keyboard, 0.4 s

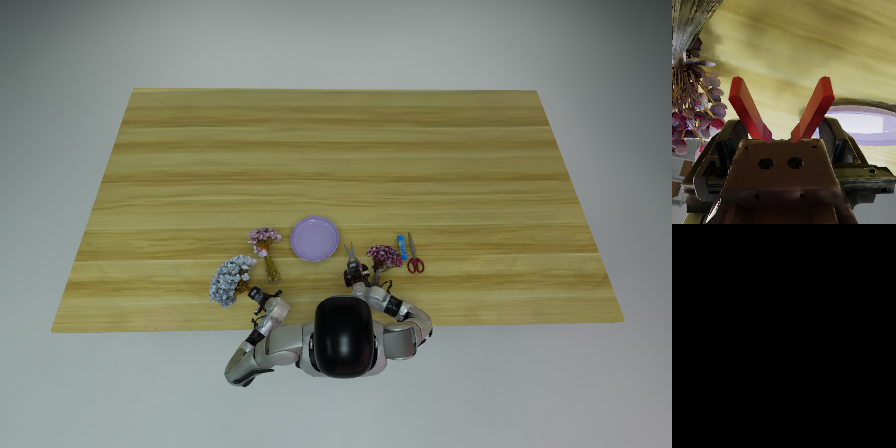R 73 1090 303, -8 68 73, -95 17 -26, 55. L -254 1084 194, -49 80 35, -54 4 -84, 12. Camera 1167, 0 92 40, 100 0 0

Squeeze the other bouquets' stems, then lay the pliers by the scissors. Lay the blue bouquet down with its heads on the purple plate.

R> d1 r14 w4 i21 q17 l10 x4 L> d47 r20 w15 i2 e15 j3 x12
